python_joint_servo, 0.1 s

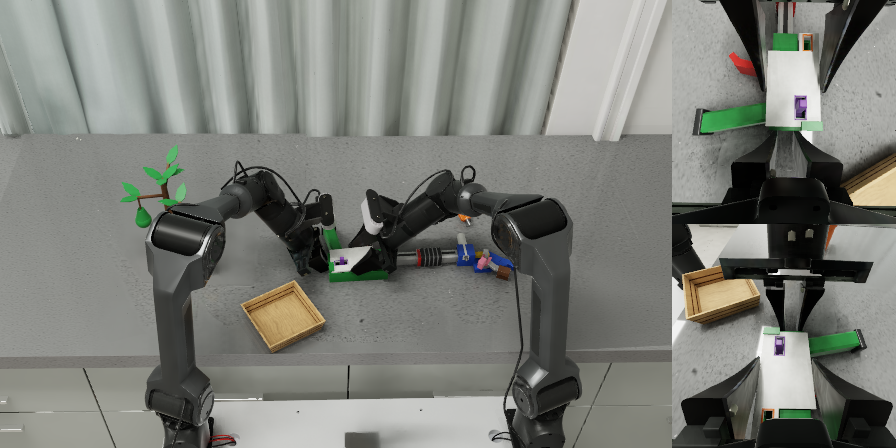R joints 21 108 -69 59 55 -105, 307 -7 40, -5 72 -69, 100 6 -1, 57. L joints -22 101 -69 -37 55 87, 310 68 25, 2 -49 -87, -100 -5 0, 17. Camera -653 64 1065, 71 -2 -70, -2 -100 0
right.servo_j([0.362, 1.883, -1.201, 1.030, 0.968, -1.836])
right.gripper.move(0.057)
left.servo_j([-0.388, 1.768, -1.196, -0.637, 0.953, 1.520])
left.gripper.move(0.017)

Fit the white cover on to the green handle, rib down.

right.servo_j([0.362, 1.878, -1.202, 1.025, 0.968, -1.836])
right.gripper.move(0.016)
left.gripper.move(0.016)
